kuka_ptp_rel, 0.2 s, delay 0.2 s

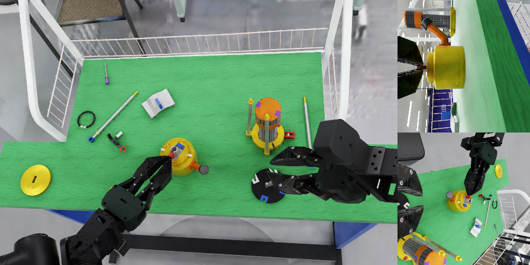R joints -22 -92 48 -122 -55 9 36, 376 -204 192, 22 74 -64, 96 -29 0, 17. L joints -12 50 -70 -116 -144 4 -35, 419 28 93, 85 -46 -26, 48 88 1, 5. Camera 160 -200 874, 38 19 -91, 10 -98 -16

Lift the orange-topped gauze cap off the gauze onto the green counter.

L: PTP_REL {A1 0.12, A2 -0.15, A3 -0.07, A4 0.41, A5 -0.20, A6 0.32, A7 0.10}
L: GRIP(0.0)
